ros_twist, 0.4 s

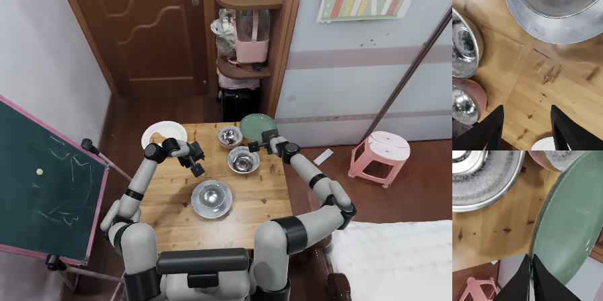R 600 -252 136, 61 17 -78, 75 20 63, 3. L 496 53 156, 14 -32 -94, -38 86 -35, 44. Camera -124 -42 1148, 56 -2 -83, -5 -100 -1

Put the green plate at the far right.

right_twist: {linear: {x: 0.020, y: -0.044, z: -0.150}, angular: {x: -0.02, y: 0.04, z: -0.17}}
right_gripper: {position: 0.000}
left_twist: {linear: {x: 0.002, y: 0.001, z: 0.001}, angular: {x: 0.00, y: 0.00, z: 0.00}}
left_gripper: {position: 0.044}
